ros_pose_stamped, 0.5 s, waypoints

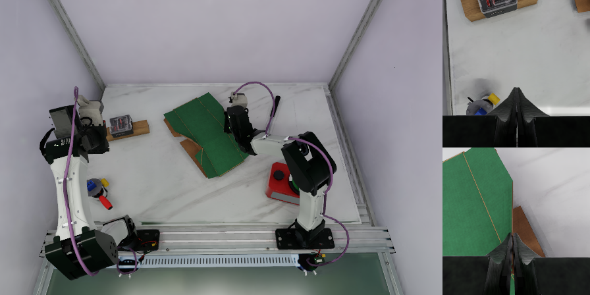R 456 -44 114, 89 22 -40, 16 -97 -17, 3. L 266 367 241, 70 0 -71, 0 -100 0, 0. Camera -184 -6 960, 51 -1 -86, -1 -100 0
right_pose: {position: {x: 0.4565, y: -0.0440, z: 0.1137}, orientation: {x: -0.836, y: -0.024, z: -0.536, w: 0.116}}
right_gripper: {position: 0.0028}
left_pose: {position: {x: 0.2665, y: 0.3667, z: 0.2409}, orientation: {x: -0.926, y: 0.000, z: -0.378, w: 0.000}}
left_gripper: {position: 0.0000}

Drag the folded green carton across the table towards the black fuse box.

right_pose: {position: {x: 0.4320, y: 0.0062, z: 0.1237}, orientation: {x: -0.789, y: -0.242, z: -0.488, w: 0.282}}
right_gripper: {position: 0.0000}
left_pose: {position: {x: 0.2661, y: 0.3670, z: 0.2414}, orientation: {x: -0.926, y: -0.005, z: -0.378, w: 0.002}}
